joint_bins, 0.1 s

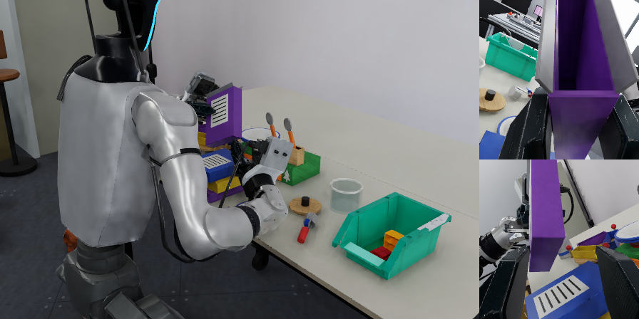R joints 0 -41 13 -12 68 -3 55, 218 -81 136, 42 85 33, 87 -26 -43, 42. L joints -33 46 -11 -3 -65 35 -65, 244 38 172, -3 -99 16, -89 10 45, 24. Camera -430 -789 526, 61 68 -40, 75 -67 0

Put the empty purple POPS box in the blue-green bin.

127 128 129 128 129 129 129 131 127 128 128 128 128 129 128 0
